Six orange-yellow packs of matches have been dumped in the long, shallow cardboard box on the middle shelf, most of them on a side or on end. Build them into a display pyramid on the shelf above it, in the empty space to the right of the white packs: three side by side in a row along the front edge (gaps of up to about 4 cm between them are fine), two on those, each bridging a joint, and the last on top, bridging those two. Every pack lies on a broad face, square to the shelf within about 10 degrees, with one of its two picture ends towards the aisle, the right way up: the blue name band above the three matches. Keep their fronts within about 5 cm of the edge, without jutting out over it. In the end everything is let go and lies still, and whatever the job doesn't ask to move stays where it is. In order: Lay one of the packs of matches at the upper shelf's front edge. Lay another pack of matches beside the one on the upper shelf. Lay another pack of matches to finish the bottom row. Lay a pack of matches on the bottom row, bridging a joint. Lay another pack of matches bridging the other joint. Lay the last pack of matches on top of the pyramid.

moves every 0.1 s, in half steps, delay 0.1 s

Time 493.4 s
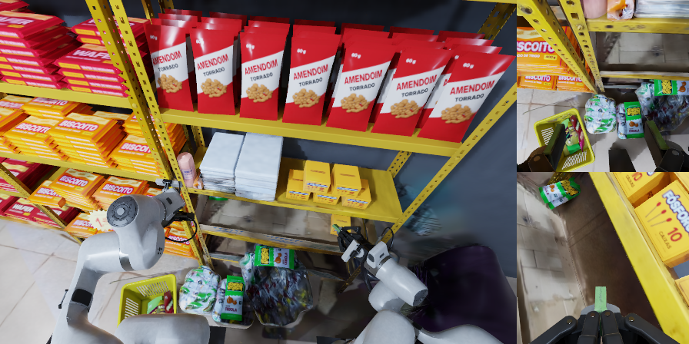C548 R585714367447522582539420547000e663688223 L430687360504587549600500492090e437644209

R516556514483514510500e502540500
R516554520483516512500e505542506
R521556528483518512500
R517548526485516510500
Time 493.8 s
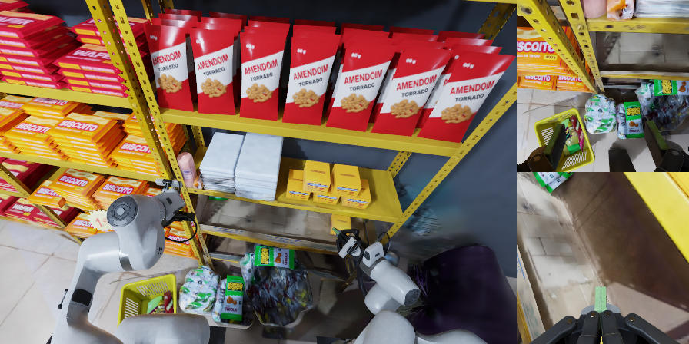C548 R590728371456532584552432552000e663698222 L430687360504587549600500492090e437644209

R517546526485516510500
R525550532483522510500
R519540528489518509500e508522523
R515538531489520511500e511518531
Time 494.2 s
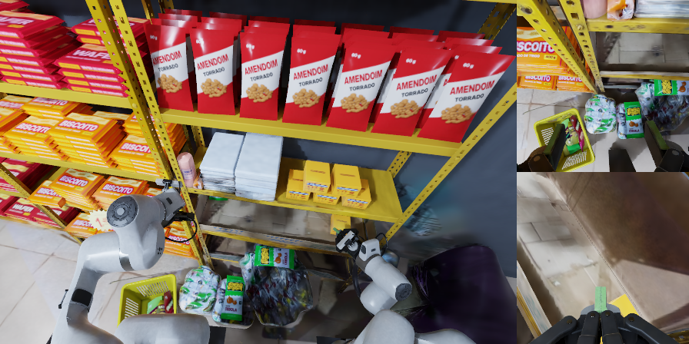C548 R594739376465539585563443552000e663708224 L430687360504587549600500492090e437644209

R524544538483524512500
R520532534487518507500
R512528535491518509500e509522533
R528538539487526511500e512510539
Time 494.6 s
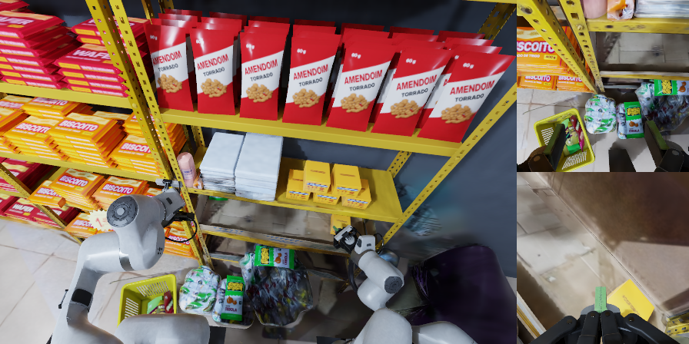C548 R598748383474546585574453548000e665713229 L430687360504587549600500492090e437644209

R521526532491520507500
R510520535491518509500
R522524536487526511500e510502541
R519518530491520507500e514482541
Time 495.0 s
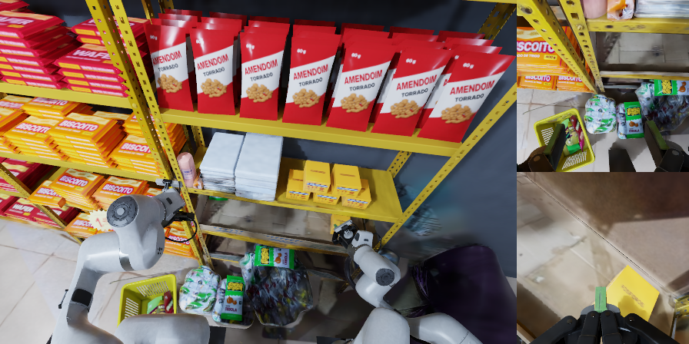C548 R603755389485553584584463539000e667715236 L430687360504587549600500492090e437644209

R505508532495516507500
R513508529493520509500
R515512527493520509500e510484537
R504506520497514506500e514458539
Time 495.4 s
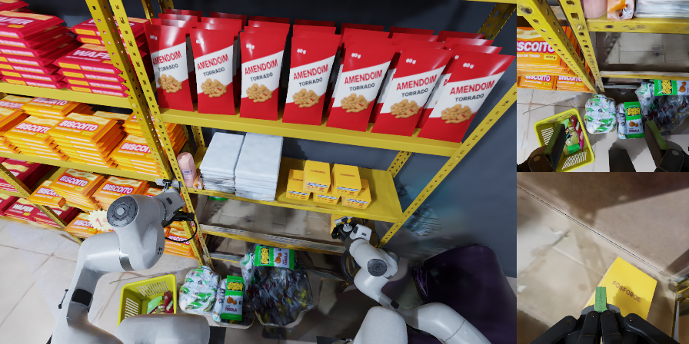C548 R606759395493557582591470528000e669713243 L430687360504587549600500492090e437644209

R508500521498512502500
R504496518498512504500
R505502514497512506500e505474526
R505500512497510506500e507452531
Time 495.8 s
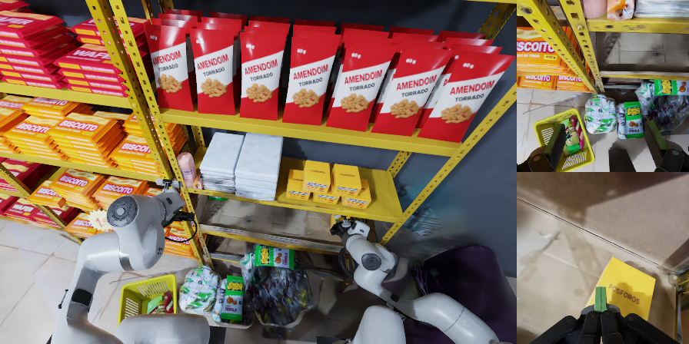C548 R608760398499559580594474521000e671708250 L430687360504587549600500492090e437644209

R506498516496510504500
R502498520496510504500
R501504510496508504500e501468528
Re502462518
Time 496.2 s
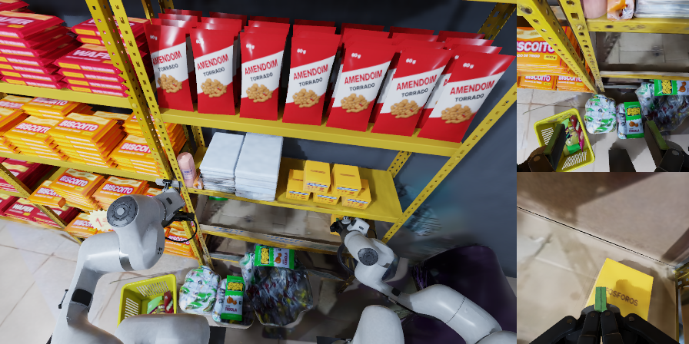C548 R609760401503562579596477514000e672701255 L430687360504587549600500492090e437644209

R500494502
R496496504
R496502500
hold
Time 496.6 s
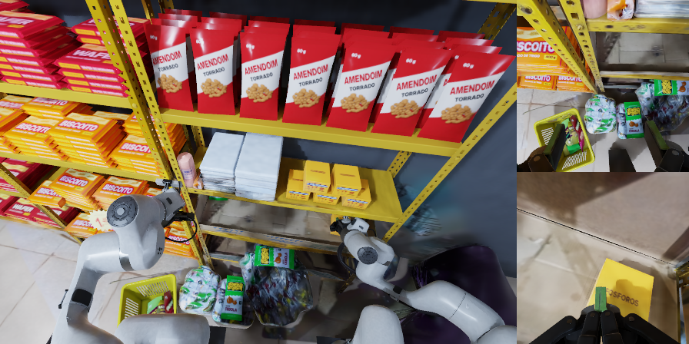C548 R609760401503562578597478514000e672697257 L430687360504587549600500492090e437644209

R502494500
hold
hold
hold
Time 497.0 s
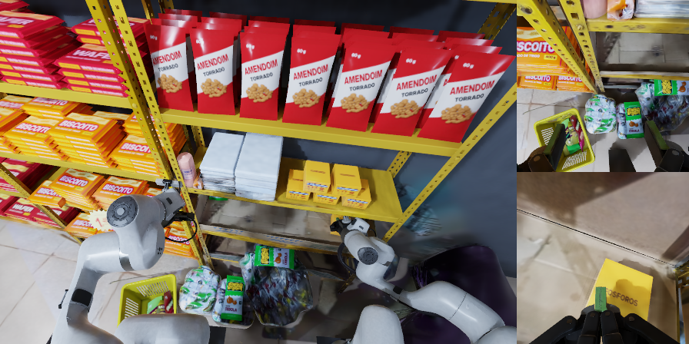C548 R609760401503562578597478514000e672697257 L430687360504587549600500492090e437644209

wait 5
R500506504
R503510508
R503514512e498472522
R503512512e498466524
R505510512
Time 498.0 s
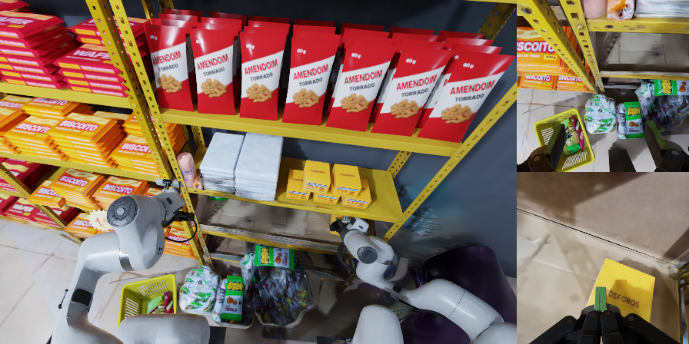C548 R610762402503562578597478514000e672696259 L430687360504587549600500492090e437644209

R503510510
R503514508
R503514508e499494512
R503510510e498486516
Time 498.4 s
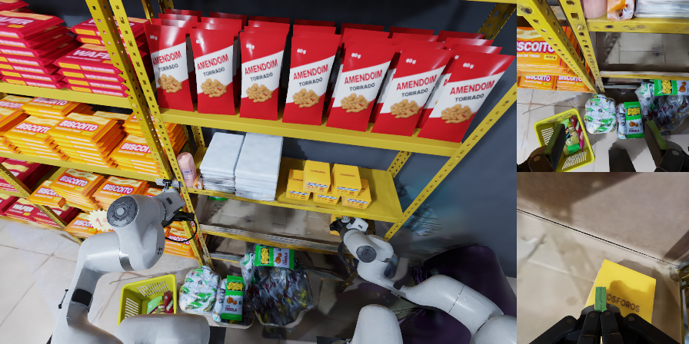C548 R610764404503562578597478513000e672693262 L430687360504587549600500492090e437644209

R501508506
R500510502
R500514498
R502512500
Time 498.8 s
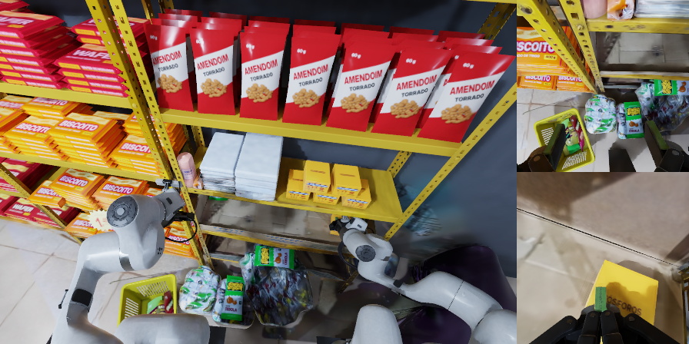C548 R611766405503562578597478514000e671691265 L430687360504587549600500492090e437644209

R500510500e500498504
R500510500e499494506
R500512500
R502516500
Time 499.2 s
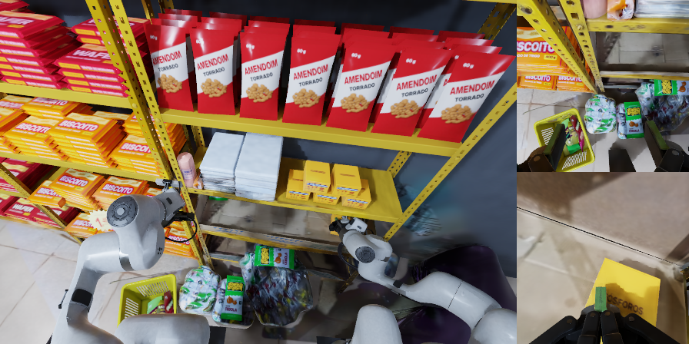C548 R610767405503562579597478514000e671691265 L430687360504587549600500492090e437644209

R500500500
R500500500
hold
hold
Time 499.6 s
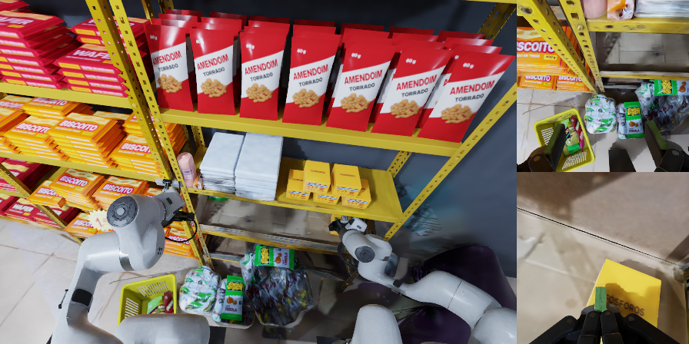C548 R610767405503562579597478513000e671691266 L430687360504587549600500492090e437644209

R500508498
R500512498
R490512501501504492500
R482510504501510486500
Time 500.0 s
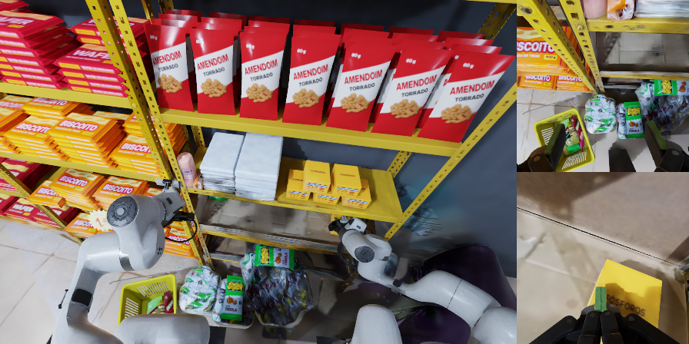C548 R610767405504561579596477514000e671691267 L430687360504587549600500492090e437644209

R472512505496516480500
R467514507494516479500e484470576
R469518507494516479500e475462589
R473518507492516479500
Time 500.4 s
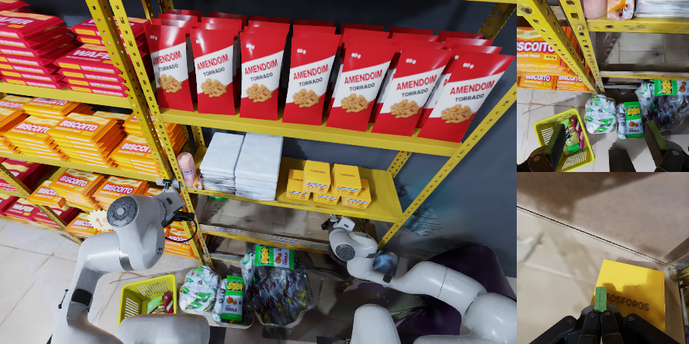C548 R604768407519561577593464505000e669689277 L430687360504587549600500492090e437644209

R476520504490516479500
R474522505490516479500
R474526505488516481500e453488589
R476528504488516483500e449490588
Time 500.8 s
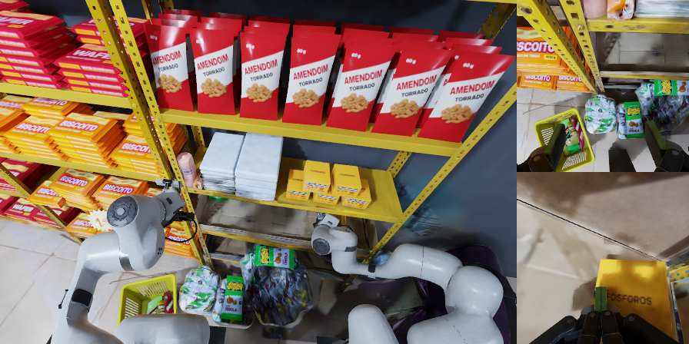C548 R598770408537561570586449498000e662684295 L430687360504587549600500492090e437644209

R483526506488516483500
R484526506488516483500
R479518506491510491500
R479506506496504496500
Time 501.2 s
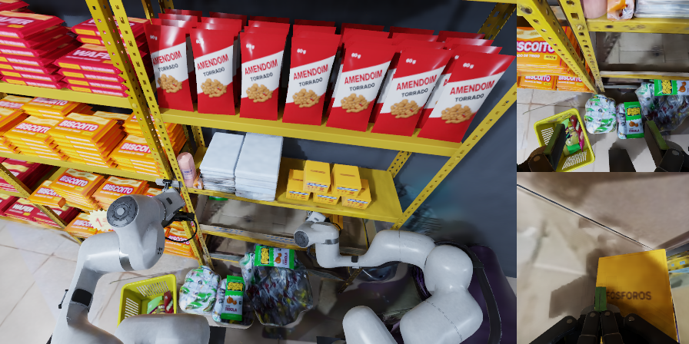C548 R594774409550560562580440494000e653683309 L430687360504587549600500492090e437644209

R484498504
R492498501
R486502501
R486502503
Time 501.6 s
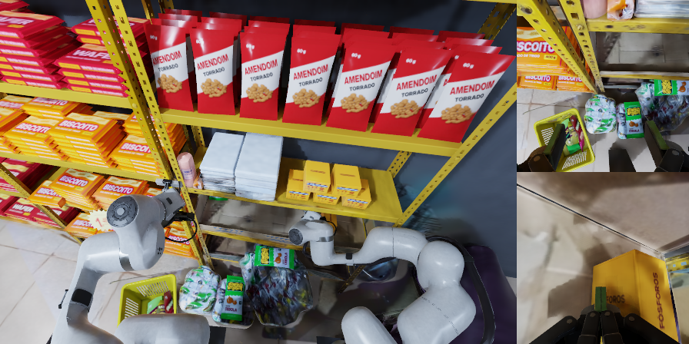C548 R590774410552561560579439494000e649685313 L430687360504587549600500492090e437644209

R484500504
R486500503
R492502501
R500504498
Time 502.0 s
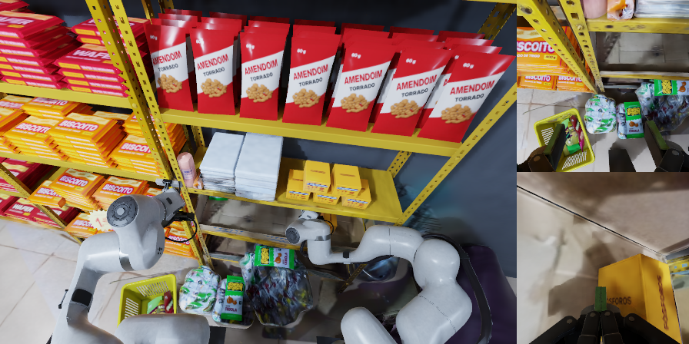C548 R587774411552561560579438494000e647685315 L430687360504587549600500492090e437644209

R502504498
R502504498
R500504498
R500504498
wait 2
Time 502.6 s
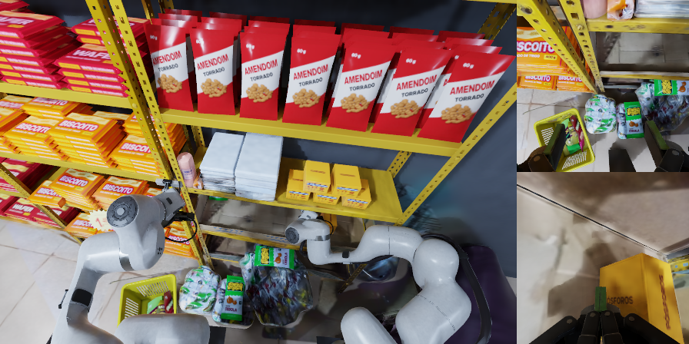C548 R587774411552561560579439494000e647686315 L430687360504587549600500492090e437644209

hold
hold
R489470493507496513540
R476442486515494525540
R483436474515494531540
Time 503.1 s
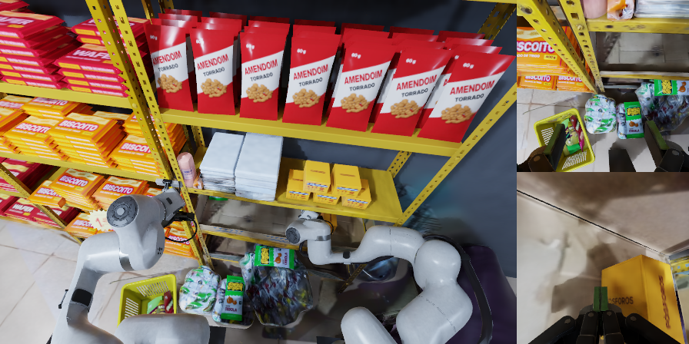C548 R585771411548562563582444492007e649686313 L430687360504587549600500492090e437644209

R495452470515496531540
R499470470513496531540
R504476465511498531540
R521484452507500533540
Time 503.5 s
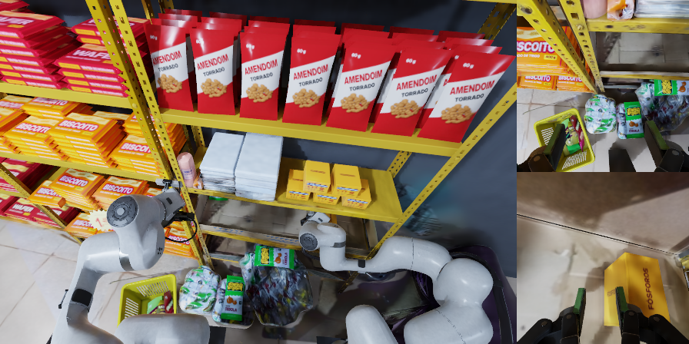C548 R583762406534564570592462490039e659685300 L430687360504587549600500492090e437644209

R530486443507502533540
R542496437503504530534
R544504439501504528525e526492385
R534508456500502522516e514482416
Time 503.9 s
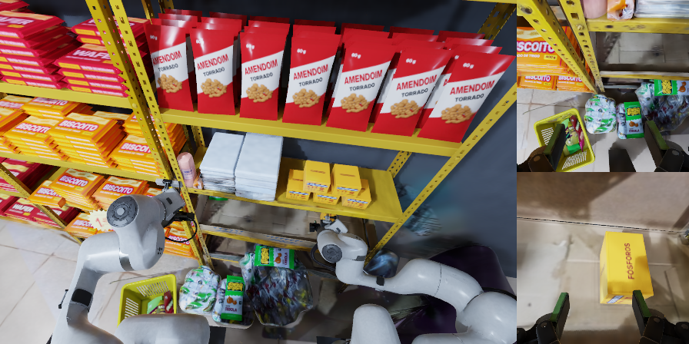C548 R590759394518567572598488486079e669689276 L430687360504587549600500492090e437644209

R535528486499502514507
R535544506497502512500
R528548515497502510500
R516534522
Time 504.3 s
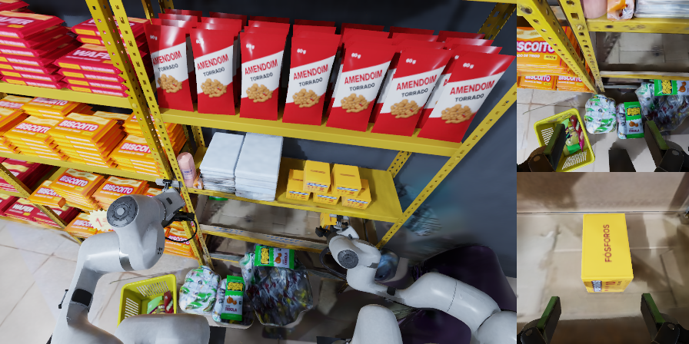C548 R597764390513569571599498484091e671688264 L430687360504587549600500492090e437644209

R504526522e497492528
R496524524e494486539
R498516518
R501512510
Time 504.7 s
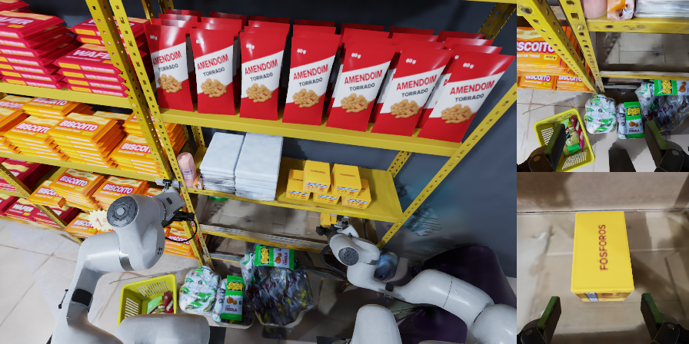C548 R600770395512570571599500484091e671690268 L430687360504587549600500492090e437644209

R505514508
R503514512
R499514514e496490521
R497514512e494486523
